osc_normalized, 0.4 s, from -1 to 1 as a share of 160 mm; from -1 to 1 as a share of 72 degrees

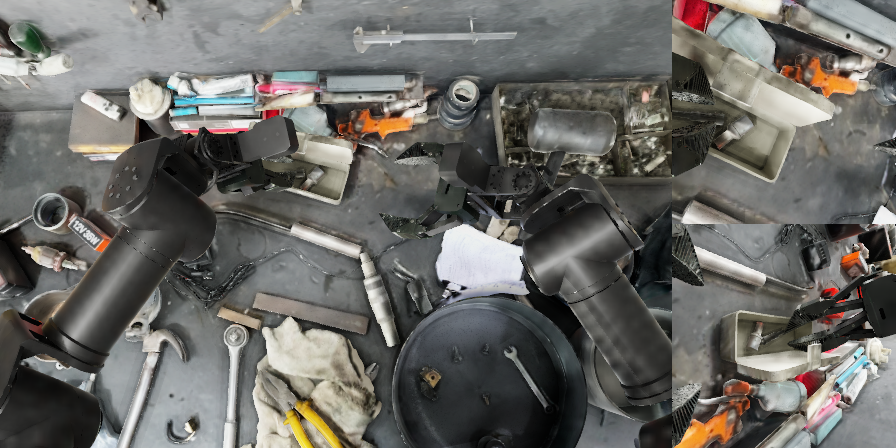R 490 -35 82, 25 75 -62, 95 -32 0, 87. L 541 118 53, 22 -47 -86, -97 -20 -14, 17. Camera 231 50 990, 22 -1 -98, -4 -100 0

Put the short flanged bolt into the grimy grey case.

[0.000, 0.000, 0.000, 0.000, 0.000, 0.000, -0.84, -0.114, 0.130, 0.143, 0.032, -0.002, -0.055, 0.65]
